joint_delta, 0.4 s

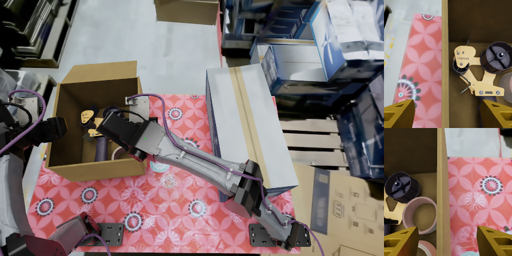R joints 65 132 134 -60 36 51, 320 147 200, 71 13 -69, 10 -99 -9, 47. L joints 29 69 61 -44 18 15, 305 421 205, 66 2 -75, 11 -99 7, 53. Camera -7 2 850, 43 -2 -90, 0 -100 2

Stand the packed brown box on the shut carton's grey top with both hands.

R490517497537481480499 L484532475563478480501
